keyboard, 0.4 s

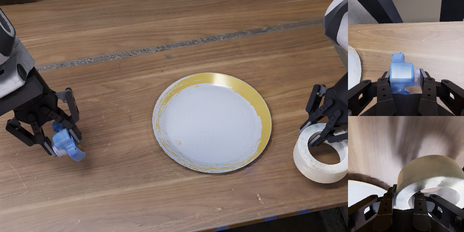R 279 796 480, -46 87 -19, 41 1 -91, 23. L -210 754 438, 43 83 -36, -88 30 -37, 42. Camera 864, 0 84 55, 100 0 0

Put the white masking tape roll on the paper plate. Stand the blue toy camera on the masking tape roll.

R> x23 L> r1 x40
